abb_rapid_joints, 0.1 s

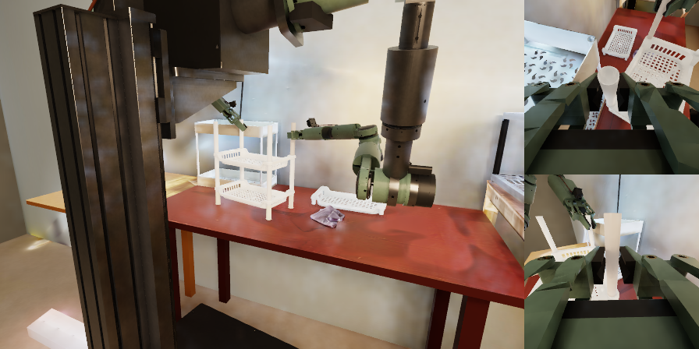R joints 107 -100 -84 -84 74 57 -73, 472 13 293, 41 90 -14, 91 -41 -1, 18. L joints 59 73 -86 -109 -57 90 20, 500 271 307, 31 -64 -70, -90 -43 0, 16. Camera -568 -495 429, 82 51 -24, 53 -85 1
T_ROB_R: MoveAbsJ [107.3,-99.6,-84.3,-84.1,74.1,56.6,-73.3], vmax, fine, tool0;
T_ROB_R: g_MoveTo 17.7;
T_ROB_L: MoveAbsJ [58.9,73.0,-85.5,-109.2,-57.0,89.8,20.3], vmax, fine, tool0;
T_ROB_L: g_MoveTo 16.0;

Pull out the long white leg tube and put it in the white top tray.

T_ROB_R: MoveAbsJ [108.3,-99.0,-84.4,-86.9,72.0,57.5,-69.0], vmax, fine, tool0;
T_ROB_R: g_MoveTo 0.0;
T_ROB_L: g_MoveTo 0.0;
